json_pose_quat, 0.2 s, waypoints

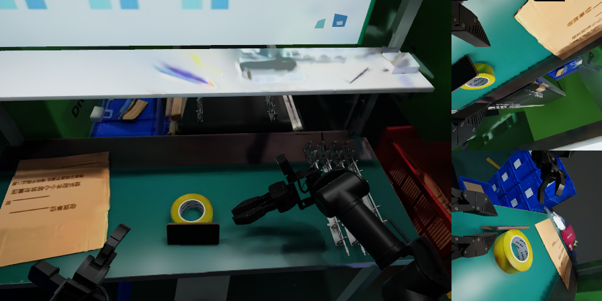R 497 -60 102, -20 89 -42, 91 1 -42, 32. L 405 256 150, 90 -22 -38, 25 -47 85, 99. Camera -16 10 911, 70 -4 -72, -2 -100 3
{"right": {"position": [0.497, -0.060, 0.102], "rotation": [0.489, -0.666, -0.515, -0.229], "gripper": 0.032}, "left": {"position": [0.405, 0.256, 0.150], "rotation": [0.357, 0.744, 0.371, 0.424], "gripper": 0.099}}

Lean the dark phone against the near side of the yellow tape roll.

{"done": true}
